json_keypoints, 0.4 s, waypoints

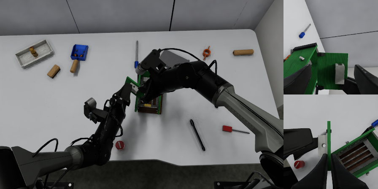R 317 0 199, 21 59 -78, 79 -57 -22, 5. L 307 57 179, 92 -35 -18, 10 -22 97, 73. Camera 9 2 853, 40 0 -92, -1 -100 -1
{"right": {"points": [291.6, -71.1, 292.5, 306.8, 6.9, 201.8, 326.4, -7.2, 196.3]}, "left": {"points": [196.1, 99.3, 200.5, 311.4, 47.4, 224.7, 301.7, 67.5, 134.1]}}

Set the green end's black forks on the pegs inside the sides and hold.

{"right": {"points": [292.2, -70.4, 293.2, 309.3, 5.7, 201.5, 325.2, -5.6, 197.2]}, "left": {"points": [184.5, 105.5, 202.0, 299.5, 52.7, 225.6, 289.8, 73.5, 135.2]}}
